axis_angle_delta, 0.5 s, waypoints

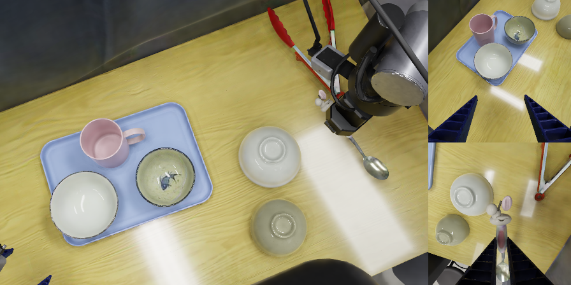R 321 -311 160, 7 12 -99, 33 -94 -9, 17. L 288 257 204, 37 -53 -77, -82 -57 0, 73. Camera 167 -5 1014, 23 -10 -97, -38 -93 0

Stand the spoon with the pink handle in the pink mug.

right position: 9.1 16.0 5.9; rotation: 0.48 -0.75 0.46 29.6; gripper: 0.0
left position: 0.0 0.0 0.0; gripper: 7.4
